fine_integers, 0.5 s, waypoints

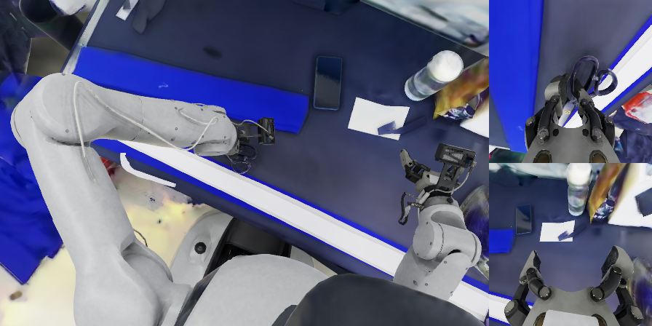R 457 -246 187, 80 12 -58, 14 -99 -1, 121. L 326 203 47, 10 -22 -97, -90 -44 0, 7. Camera 217 140 1033, 7 3 -100, 37 -93 0
45740,-24606,18692,-27262,-1931,-13979,12060,32597,20316,4668,25378,-15889,3060,699

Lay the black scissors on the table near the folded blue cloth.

45740,-24606,18692,-27262,-1931,-13979,12060,35491,7154,4521,25288,-16000,3067,0
